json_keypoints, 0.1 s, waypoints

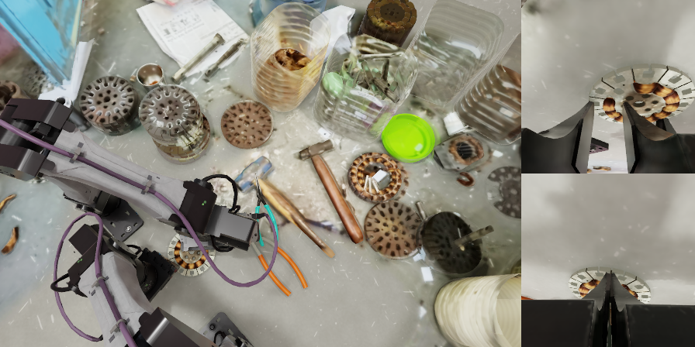R 15 1 18, 4 -14 -99, -14 98 -15, 0. L 95 27 18, -2 2 -100, -65 -76 0, 30. Camera 114 -167 799, 23 24 -94, 72 -70 0
{"right": {"points": [10.7, 18.8, 136.6, 16.4, -8.3, 19.4, 13.6, 11.2, 16.4]}, "left": {"points": [97.8, 24.1, 137.7, 79.2, 7.9, 17.6, 111.6, 46.1, 17.9]}}

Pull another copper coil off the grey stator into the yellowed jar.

{"right": {"points": [9.7, 21.2, 125.9, 14.8, -8.6, 9.3, 12.2, 10.9, 5.9]}, "left": {"points": [97.8, 24.9, 134.5, 89.1, 19.8, 14.5, 102.0, 35.1, 14.6]}}
